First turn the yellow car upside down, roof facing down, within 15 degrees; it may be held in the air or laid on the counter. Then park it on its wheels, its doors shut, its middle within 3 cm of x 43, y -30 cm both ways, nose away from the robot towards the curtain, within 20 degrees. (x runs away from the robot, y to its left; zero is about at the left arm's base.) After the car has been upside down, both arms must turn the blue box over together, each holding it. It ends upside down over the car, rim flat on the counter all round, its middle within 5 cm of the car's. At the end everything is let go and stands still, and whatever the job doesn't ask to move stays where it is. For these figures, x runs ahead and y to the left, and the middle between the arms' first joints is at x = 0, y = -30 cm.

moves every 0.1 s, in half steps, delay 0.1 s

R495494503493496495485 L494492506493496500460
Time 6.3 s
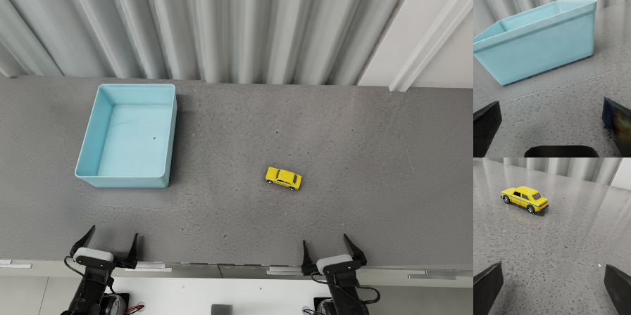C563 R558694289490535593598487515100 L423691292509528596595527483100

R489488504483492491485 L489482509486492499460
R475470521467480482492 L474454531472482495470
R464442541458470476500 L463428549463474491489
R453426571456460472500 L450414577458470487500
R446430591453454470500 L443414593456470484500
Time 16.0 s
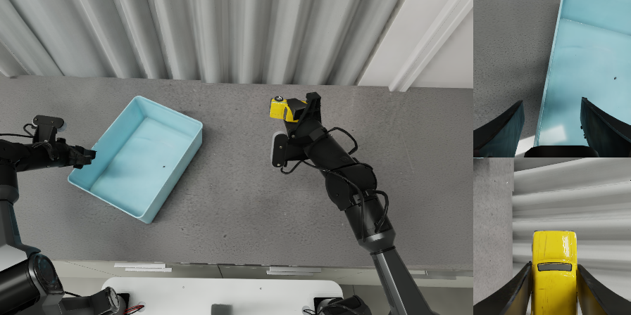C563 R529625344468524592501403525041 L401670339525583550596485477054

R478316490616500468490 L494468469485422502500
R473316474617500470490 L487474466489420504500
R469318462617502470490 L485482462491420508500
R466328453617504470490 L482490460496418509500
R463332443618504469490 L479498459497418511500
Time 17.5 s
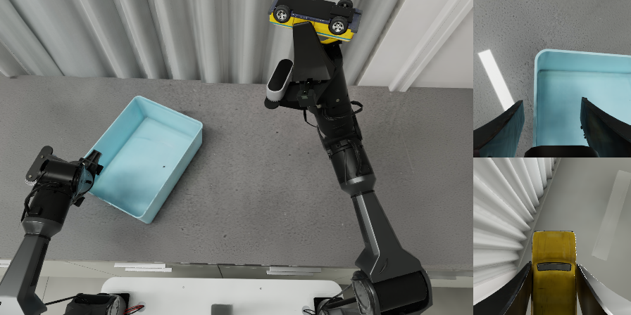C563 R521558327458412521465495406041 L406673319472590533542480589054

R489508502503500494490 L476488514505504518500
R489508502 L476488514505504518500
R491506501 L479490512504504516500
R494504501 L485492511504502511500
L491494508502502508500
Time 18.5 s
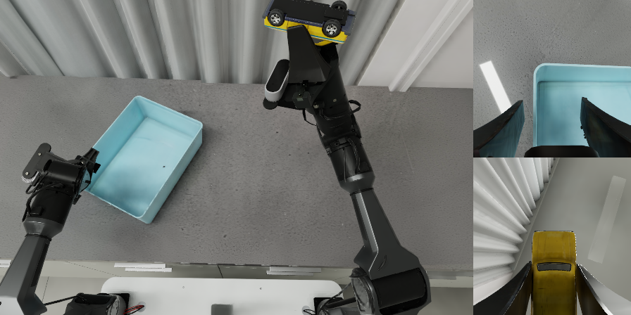C563 R520559327455413519465497406041 L403671320466587536544481588054

R497506506491496501490 L495510499495500499500
R493510511482492501490 L489518497489500497500
R484526528463484500490 L481532495482500497500
R476538542445478501490 L476544491478500494500
R471550549433472504490 L482548492483500494500
R468556548429470504490 L487548494488500495500
R469562546428470507490 L492546498495500496500
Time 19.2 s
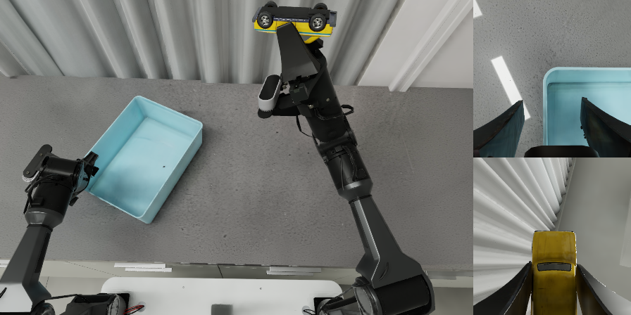C563 R516566335453421539476469408041 L399678319467591527545490589054

R468564541428472511490 L494544501
R468566537430474515490 L494536501
R471568533431476516490 L496528500
R472566528431476521490 L495516499
R474564524433478524490 L496508498
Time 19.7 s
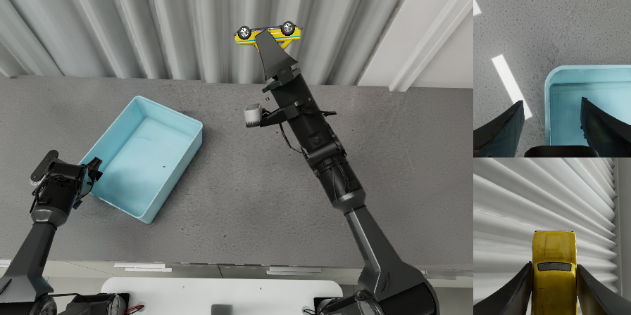C563 R509583346450446568493424435041 L398685320468591526546491588054

R474564519434482526490 L496496498
R474564515435484528490 L498486497
R472564511437488531490 L498486497499496498460
R471562510438490533490 L497490495499496498460
R471564510438494533490 L499494494498496497460
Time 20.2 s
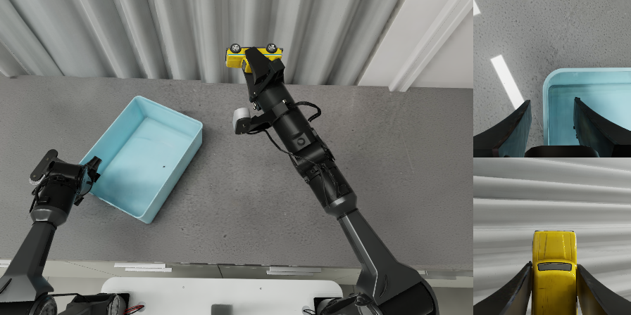C563 R505604354452482586513402487041 L398685320468591526546490588021

R470566512439496535490 L499496494498496497479
R471560510442502536490 L499496494
R472556507444504539490 L500496496
R472554504446510538490 L497496495499502498500
R473550502447514537490 L494496497499504498497
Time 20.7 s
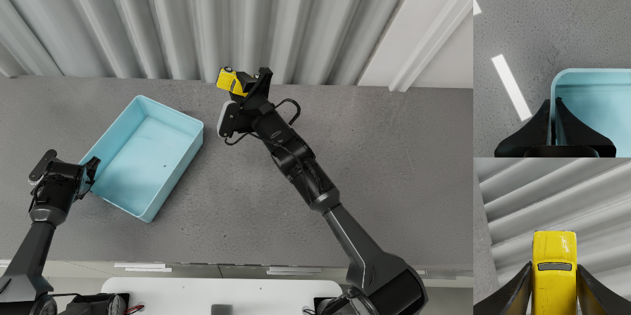C563 R500623357457515589534411531041 L397685320468591526545491589004

R475550501449518536490 L484498500499516498497
R474550499451522535490 L476496502499526498497
R474552499452526537490 L469496506500536500497
R474554499454530536490 L467496507502544499497
R476554498455534535490 L471496510502548499497
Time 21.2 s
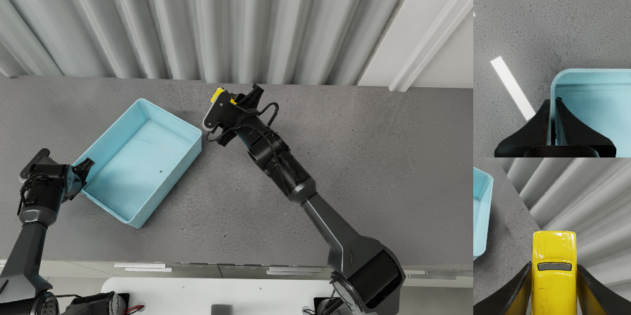C563 R495643358467546582559442556041 L392685320473592528556492583004

R477554497456536532490 L475494512503548501497
R479554496458542531490 L477494516504548500497
R481556495460544530490 L480494521504548500497
R484558493462548526490 L483494526505550501497
R487560494463552524490 L485492527507548500497
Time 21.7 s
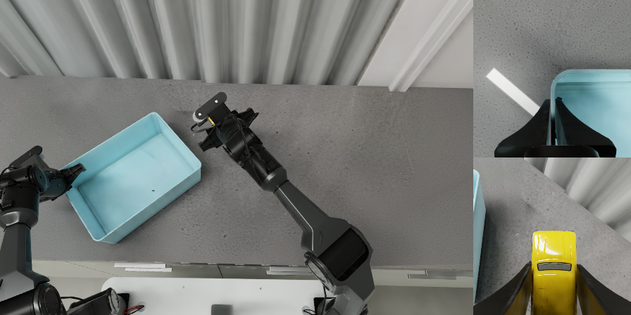C563 R490664357479571567584478550041 L386685321484593533578492562004

R490562494466556522490 L490492527507548500497
R493566495469558518490 L494492526506548499497
R497566495473554513490 L500492523506544499497
R500564496475550509490 L503490521508538498497
R505556497485536502490 L508490518507528496497
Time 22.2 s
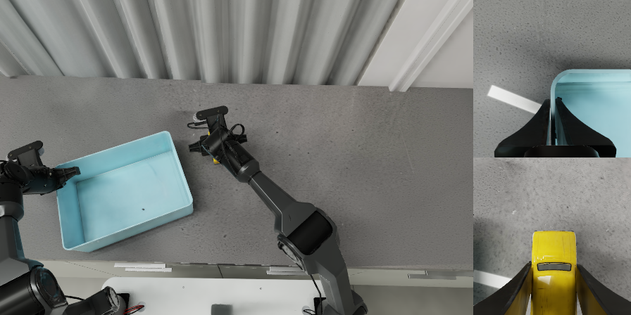C563 R487689355494589545599500513041 L383685324496593536594492532004

R509548499491524496490 L509490516507520496497
R510530501499510494490 L510490513507512496497
R511514503503504494490 L510490513507506496497
R511496503506500494490 L509490511509502495497
R511500503506500494490 L510490510509500495497
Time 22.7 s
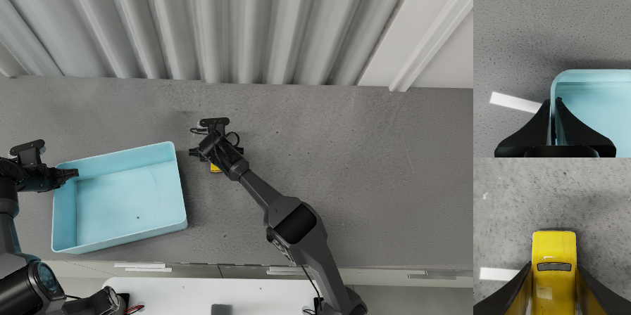C563 R487699354498592539600501503041 L383685325499593536597491524004

R512498500505500493490 L510490510507500496497
R512498500505500493490 L508492509507498496497
R511498498505498493490 L507492508507498496497
R512498498505498493490 L504492507505498497497
R512498498504498491490 L503494505
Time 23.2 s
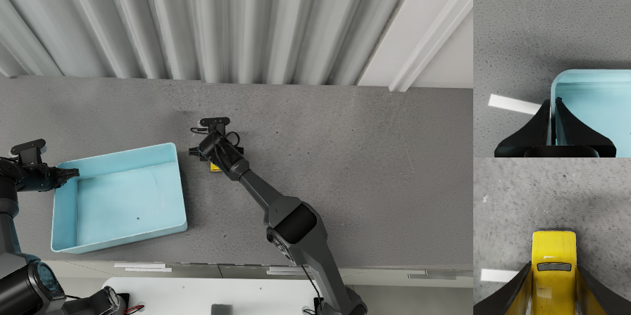C563 R487699355497592540600502503041 L384684326501593538597490521004

R511498496504498491490 L500494504
R512498498502500492490 L500494504
R512498498500500493490 L499496503
R511498498
R511498498
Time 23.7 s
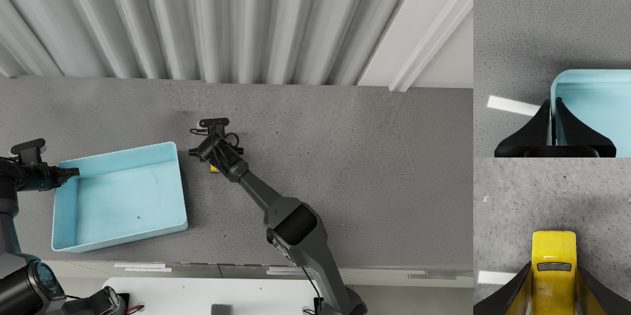C563 R487699355498591541600500503041 L384684326501592539597490522004

R509498499
R509498499
R507498500
R505498501
R505498501
R505498501
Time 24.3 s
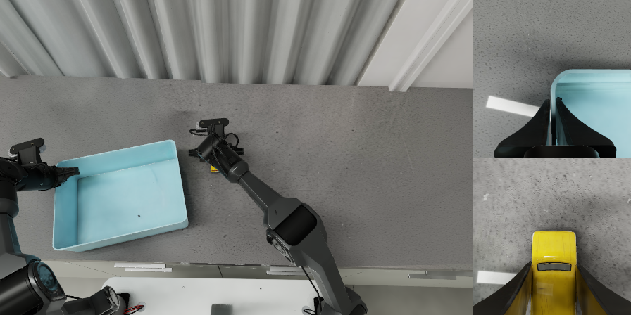C563 R487699355499591541600500503041 L383684326501592539597489523004

R505498501
R505498501
R504498502
R504498502
R504498502
hold
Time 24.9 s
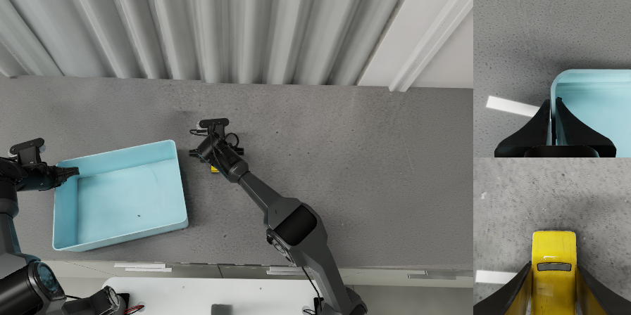C563 R487699354500591541600499503041 L383684326501592539597489523004

hold
hold
hold
hold
hold
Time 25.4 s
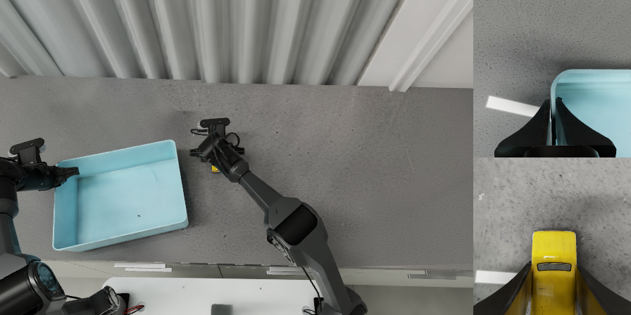C563 R488699355500591541600499503041 L383684326501592539597489523004

hold
hold
R497500499500500500521
R497500499501500502521
R497500499501500502518
R489496502
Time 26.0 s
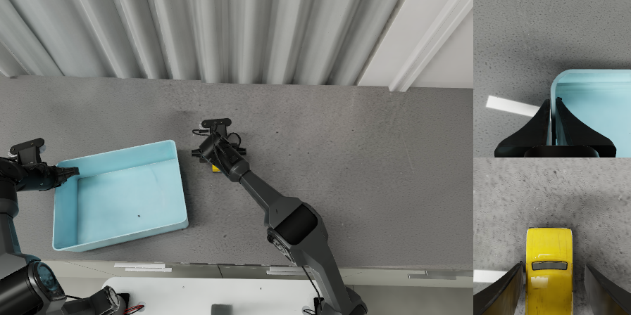C563 R490700354502592539600497502060 L384684326501592539597489523004

R485490502505498504500
R485490502505496504500
R485490502505496504500
R488492502
R491492501
R494476501504500502500
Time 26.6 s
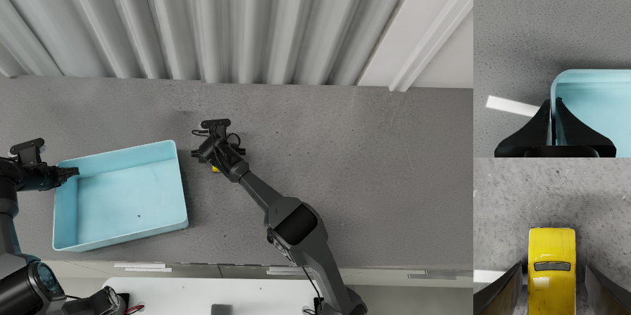C563 R489700354501592540600498503061 L384684326501592539597489523004

R496458500506500503500
R495420499510502510500
R494392494513502515500
R469380483518498520500
R442380471520494523500
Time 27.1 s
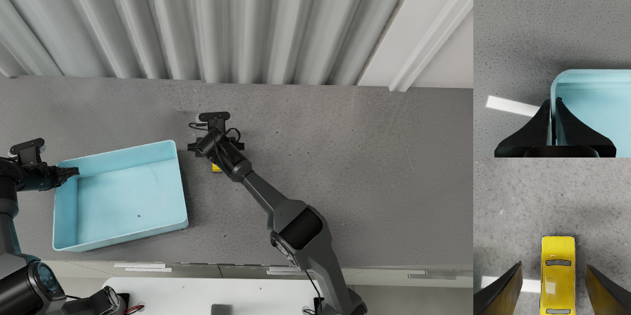C563 R486687355495588547600504503061 L384684326501592539597489523004

R410404455517488522500
R391422447516484521500
R386448441519480512500
R386466441519478505500
R415506464511482496500
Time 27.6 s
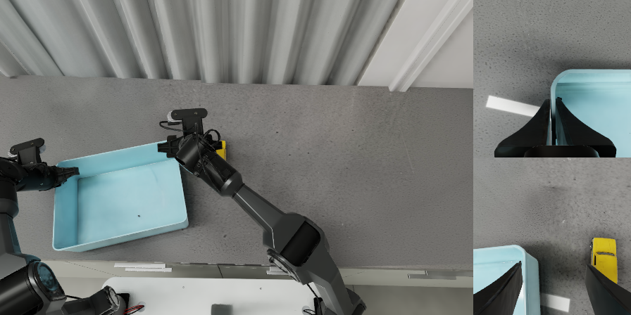C563 R465668344477578558597516518061 L384684326501592539597489523004

R445536488505488488500
R477556508499496487500
R496562521497500486500
R499556522498500492500
R500550523
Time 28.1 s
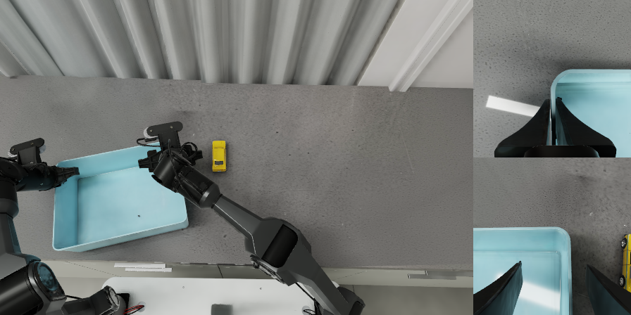C563 R456677342478580556597510524061 L384684326501592539597489523004

R501538522499500498500
R501532522
R503520517
R501508513
R500498512
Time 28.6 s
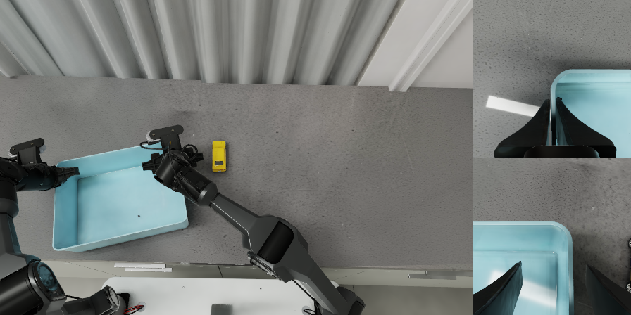C563 R457684344480581555597507524061 L384684326501592539597489523004

R502490511
R502488511503502501460
R503492510501502502460
R507496508500502500460
R507500508500502500473
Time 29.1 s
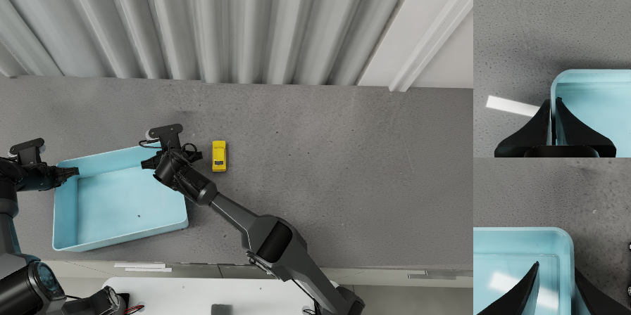C563 R456683345480581555597508523020 L383684326501592539597489523004

R499498503501500502487
R497496502 L505500501
R496496500 L505500501
R496498500 L505500501
R496498500 L505500501
R497496502 L505500501
R498496501 L505500501
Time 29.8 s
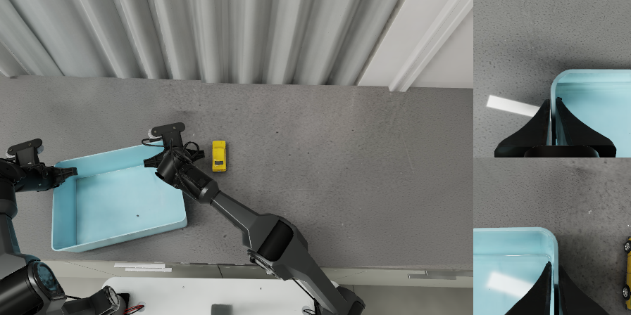C563 R458684345481581555597507523004 L382684326500592539597489524004

L505500501
L504500500
hold
R497498499
hold
R497498499
hold
